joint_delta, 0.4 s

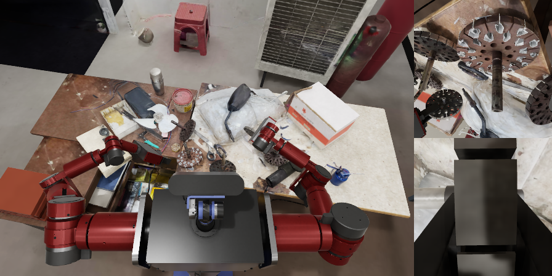R joints 153 -82 23 68 38 -79 0, 563 -276 140, 45 3 -89, -73 60 -34, 12. L joints -119 -56 150 -116 -54 59 158, 403 204 173, 13 -64 -75, 67 62 -42, 77. Camera -141 4 1255, 52 -1 -85, 0 -100 1

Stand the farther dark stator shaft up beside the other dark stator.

R471511267707296387691488 L500500500500500500500501
